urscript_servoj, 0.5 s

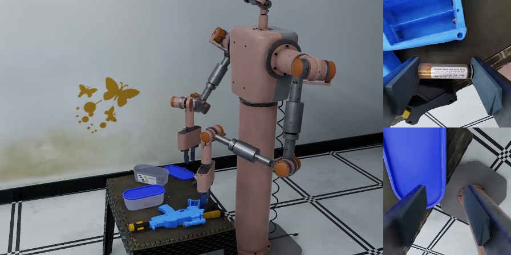R joints 122 -87 -133 -90 25 111 108, 301 -124 72, 0 0 -100, -87 -50 0, 37. L joints -98 -82 145 -103 -11 101 -20, 349 217 35, 0 0 -100, -59 -80 -1, 49. Camera 934 1684 941, -32 -88 -34, -94 34 0
servoj([2.1242, -1.5208, -2.3241, -1.5728, 0.4326, 1.9399, 1.8772]) # right
rq_move(133) # right
servoj([-1.7140, -1.4274, 2.5333, -1.8030, -0.1972, 1.7684, -0.3489]) # left
rq_move(94) # left

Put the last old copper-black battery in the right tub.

rq_move(136) # right
servoj([-1.7227, -1.4467, 2.5056, -1.8657, -0.1995, 1.8537, -0.3411]) # left
rq_move(116) # left
